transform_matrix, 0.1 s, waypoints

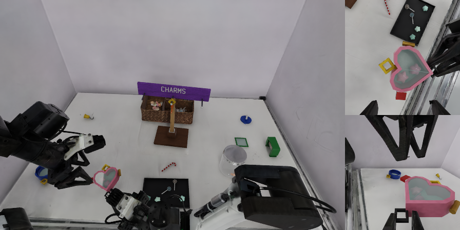R 91 153 147, 48 87 -3, 86 -47 22, 16. L 133 223 211, 18 -47 -87, -90 -43 4, 61. Camera -163 -11 691, 75 0 -67, 2 -100 2
right matrix: -0.184 0.855 0.485 0.091 0.131 -0.467 0.874 0.153 0.974 0.225 -0.026 0.147; gripper: 0.016
left matrix: 0.389 -0.904 0.178 0.133 -0.776 -0.425 -0.466 0.223 0.497 0.043 -0.867 0.211; gripper: 0.061

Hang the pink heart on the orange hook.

right matrix: -0.351 0.725 0.592 0.118 0.202 -0.559 0.804 0.154 0.915 0.401 0.050 0.162; gripper: 0.000
left matrix: 0.577 -0.780 0.241 0.155 -0.726 -0.626 -0.285 0.214 0.373 -0.010 -0.928 0.229; gripper: 0.082
